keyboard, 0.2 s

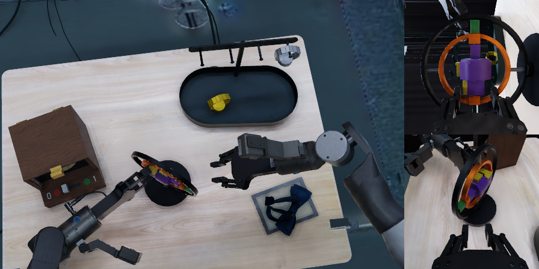R 32 989 227, -87 50 -5, -5 0 100, 27. L -122 1015 227, 77 -1 64, 0 100 2, 46. Camera 1121, 0 95 30, 100 0 0

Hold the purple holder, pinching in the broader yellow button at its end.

R> x1 L> d7 w5 x2
